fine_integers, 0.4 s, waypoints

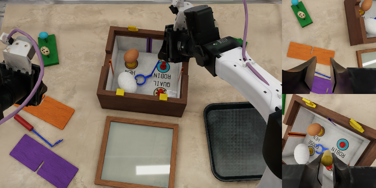R 442 -69 137, 56 49 -67, 36 -87 -34, 17. L 310 270 202, 73 -21 -65, -27 -96 0, 30. Camera 0 2 855, 40 0 -92, -1 -100 0
44227,-6919,13681,-24958,-3142,-9219,1672,31037,27028,20203,27243,-3700,12608,2972

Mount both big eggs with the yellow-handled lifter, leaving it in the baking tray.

44227,-6919,16681,-24908,-3419,-9009,0,31023,27062,20185,27240,-3779,12594,2956
